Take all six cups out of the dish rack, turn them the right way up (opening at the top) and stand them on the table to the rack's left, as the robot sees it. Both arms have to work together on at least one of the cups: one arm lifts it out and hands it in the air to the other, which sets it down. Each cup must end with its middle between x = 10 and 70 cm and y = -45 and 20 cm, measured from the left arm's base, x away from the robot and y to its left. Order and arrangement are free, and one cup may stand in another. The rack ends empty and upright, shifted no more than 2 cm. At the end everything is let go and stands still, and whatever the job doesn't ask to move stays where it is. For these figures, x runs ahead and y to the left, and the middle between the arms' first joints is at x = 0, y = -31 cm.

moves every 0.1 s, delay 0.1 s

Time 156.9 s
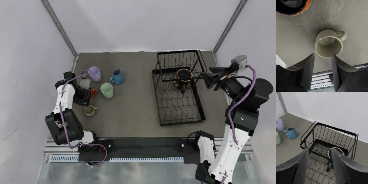C561 R567630348450499587587498550043 L413716348510597521596497472032

L540489507507493501500
L540489509509493501500
L528490509508493502500
L528490510509493502500
L529489511510492502500
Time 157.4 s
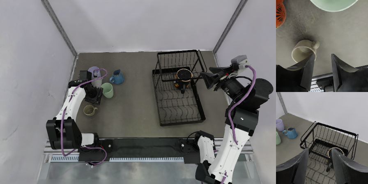C561 R567630348450499587587498550043 L430714350511596527595498470032

L537489513511493501500
L529489511510494501500
L528489512511492500500
L530489512511492500500
L538488513513493500500
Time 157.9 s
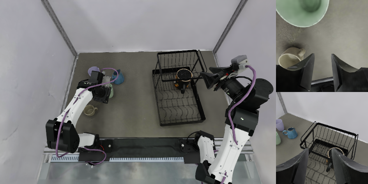C561 R567630348450499587587498550043 L442713352511593534596500471032

L531488511512494499500
L529489513512492499500
L531490513513491499500
L539489514514492499500
L532491512512494499500
